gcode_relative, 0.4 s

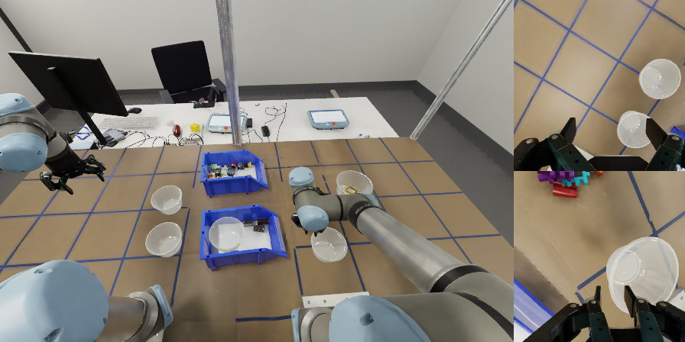R 324 -305 114, -15 -25 -96, -48 -82 30, 34. L 425 472 348, 4 2 -100, 52 -85 0, 90. Camera -48 -67 901, 67 -4 -74, -6 -100 0

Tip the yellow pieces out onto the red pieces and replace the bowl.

T1 G91 G1 X11.7 Y-4.1 Z2.5 A0.0 B0.0 C0.5 S33.8
